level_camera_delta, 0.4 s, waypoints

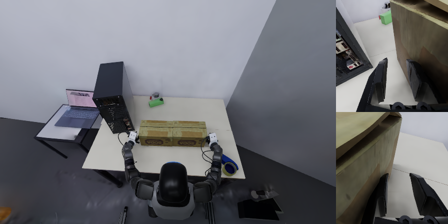R 310 956 554, -17 29 94, 96 -15 22, 29. L -250 957 567, 26 30 92, 94 14 -32, 29. Camera 1055, -1 77 64, 100 1 0

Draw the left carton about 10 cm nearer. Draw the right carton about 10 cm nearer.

R485492452502493503501 L525492442503507497502
